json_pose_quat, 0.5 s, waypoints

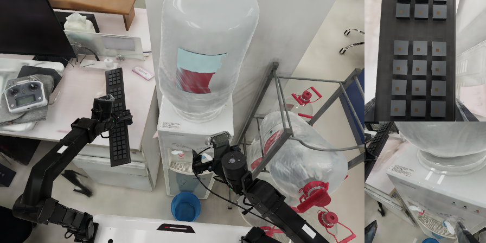R 251 -106 274, 77 46 -45, 44 -88 -16, 88. L 409 255 163, 64 -1 -77, 23 -95 20, 81. Camera -81 -44 932, 55 3 -84, 8 -100 1
{"right": {"position": [0.251, -0.106, 0.274], "rotation": [0.184, -0.837, -0.155, -0.491], "gripper": 0.088}, "left": {"position": [0.409, 0.255, 0.163], "rotation": [0.056, 0.929, 0.141, 0.338], "gripper": 0.081}}

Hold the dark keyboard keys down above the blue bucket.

{"right": {"position": [0.263, 0.008, 0.321], "rotation": [0.283, -0.865, -0.227, -0.347]}, "left": {"position": [0.308, 0.170, 0.213], "rotation": [0.295, 0.806, 0.086, 0.506], "gripper": 0.040}}
